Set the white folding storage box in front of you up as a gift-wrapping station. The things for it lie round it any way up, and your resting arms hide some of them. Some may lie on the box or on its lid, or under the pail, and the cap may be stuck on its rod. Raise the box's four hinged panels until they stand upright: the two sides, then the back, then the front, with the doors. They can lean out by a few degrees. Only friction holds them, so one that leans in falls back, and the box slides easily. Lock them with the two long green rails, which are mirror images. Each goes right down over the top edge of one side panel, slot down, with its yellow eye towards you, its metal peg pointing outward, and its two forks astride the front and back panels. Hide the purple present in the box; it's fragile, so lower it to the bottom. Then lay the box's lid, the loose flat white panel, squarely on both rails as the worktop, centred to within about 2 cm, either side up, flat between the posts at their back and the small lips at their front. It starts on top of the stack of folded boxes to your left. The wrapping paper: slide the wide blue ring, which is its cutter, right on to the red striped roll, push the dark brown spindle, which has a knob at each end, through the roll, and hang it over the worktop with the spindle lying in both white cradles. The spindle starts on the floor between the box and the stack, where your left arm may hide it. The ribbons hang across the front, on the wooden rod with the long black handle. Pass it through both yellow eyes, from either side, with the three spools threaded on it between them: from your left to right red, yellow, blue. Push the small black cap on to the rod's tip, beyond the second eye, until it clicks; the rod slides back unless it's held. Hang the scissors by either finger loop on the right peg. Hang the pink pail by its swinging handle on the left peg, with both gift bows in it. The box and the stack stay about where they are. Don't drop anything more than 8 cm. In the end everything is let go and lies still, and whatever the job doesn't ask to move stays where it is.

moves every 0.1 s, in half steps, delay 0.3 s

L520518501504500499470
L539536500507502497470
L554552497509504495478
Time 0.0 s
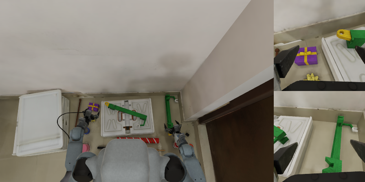C568 R577833312478555580596500527102e598747172 L412836340521557579597501474102e402777193

L551554500511502494494
L547550499509502495500
L548552497507502495500
L549552501509502496500
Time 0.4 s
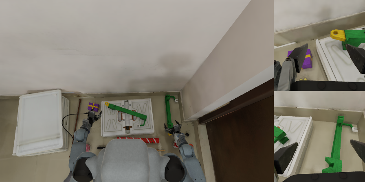C568 R577833312478555580596500527102e598747172 L420842341523551583596501472072e406779193

L547550499507502495500
L544550496507502495500
L539542500507500497500
L537542497505500496500e504510516
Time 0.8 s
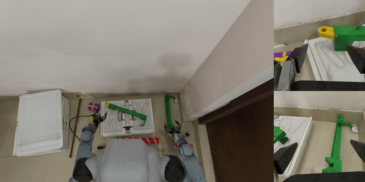C568 R577833312478555580596500527102e598747172 L430851341526544586596500470072e412783194

L530532499505502496500e494506517
L516522498
L513518499
L513516501504500499500
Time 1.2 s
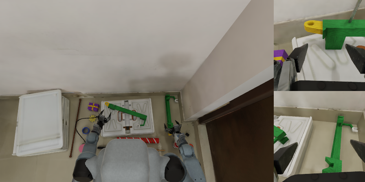C568 R577833312478555580596500527102e598747172 L438858342528539588595499470072e416785197

L517516500
L514518497e486500509
L511512500502500499500e483498511
L513512499
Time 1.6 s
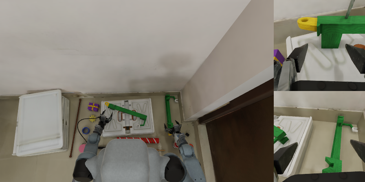C568 R577833312478555580596500527102e598747172 L441861342529537588595499469072e416786199

L512514498502502499500
L510510498
L504508499
L504502499
